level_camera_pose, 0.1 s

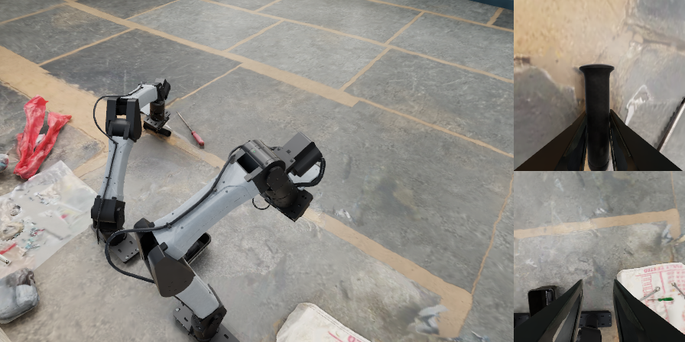R 88 632 508, 31 89 34, 72 1 -69, 41. L -427 919 1170, -24 93 26, 45 -13 88, 29. Camera 937, 0 71 70, 100 0 0
R522658377531589534572501431041 L393730542476593526545487588029

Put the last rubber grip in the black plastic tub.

L398722539477593527548487587000
